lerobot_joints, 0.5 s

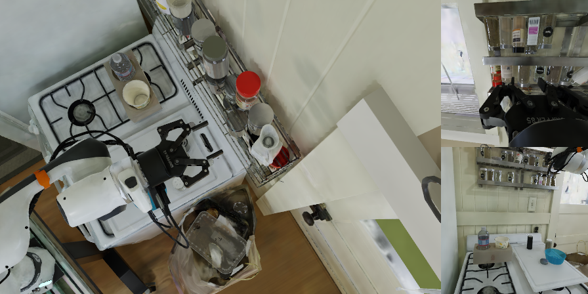R joints -10 -6 -3 -115 8 198 -9, 686 -177 663, 97 -26 -1, 26 97 1, 64. Camera 582 -327 1650, 10 12 -99, 75 -67 -1
{"j1.pos": -9.8, "j2.pos": -6.0, "j3.pos": -2.7, "j4.pos": -114.6, "j5.pos": 8.4, "j6.pos": 198.1, "j7.pos": -8.7, "grip.pos": 74}

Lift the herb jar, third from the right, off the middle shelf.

{"j1.pos": -10.0, "j2.pos": 2.7, "j3.pos": -4.0, "j4.pos": -104.7, "j5.pos": 2.4, "j6.pos": 197.5, "j7.pos": -2.8, "grip.pos": 73}
